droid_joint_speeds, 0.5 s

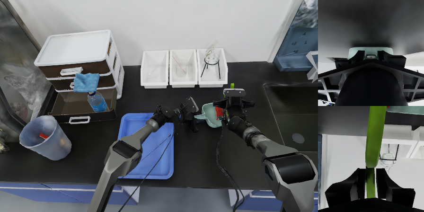R joints 13 117 -71 41 -25 -35, 563 -233 146, 94 -8 -34, 6 100 -6, 16. L joints -27 147 -117 -67 36 87, 505 -98 39, 31 -76 -56, 92 38 0, 26. Camera -8 -4 852, 58 11 -81, 7 -99 -9

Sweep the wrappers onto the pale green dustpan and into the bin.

[-0.17, -0.04, -0.09, -0.51, 0.23, 0.39, 0.88, 0.00, 0.00, 0.00, 0.00, 0.00, 0.00, 1.00]
